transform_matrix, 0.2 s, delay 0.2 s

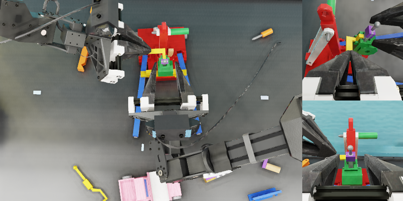R 101 -24 140, 99 6 11, 6 -100 0, 36. L 142 18 134, 6 -86 -50, -100 -7 1, 0. Camera -149 -10 780, 27 2 -96, 3 -100 -1
right matrix: -0.111 0.064 0.992 0.101 -0.009 -0.998 0.063 -0.024 0.994 -0.002 0.111 0.140; gripper: 0.036
left matrix: 0.045 -0.997 0.057 0.142 -0.498 -0.072 -0.864 0.018 0.866 0.010 -0.500 0.134; gripper: 0.000

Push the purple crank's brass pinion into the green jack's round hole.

right matrix: 0.043 0.037 0.998 0.061 0.143 -0.989 0.030 -0.036 0.989 0.141 -0.048 0.141; gripper: 0.038
left matrix: 0.077 -0.997 -0.014 0.112 -0.449 -0.022 -0.893 0.055 0.890 0.075 -0.449 0.144
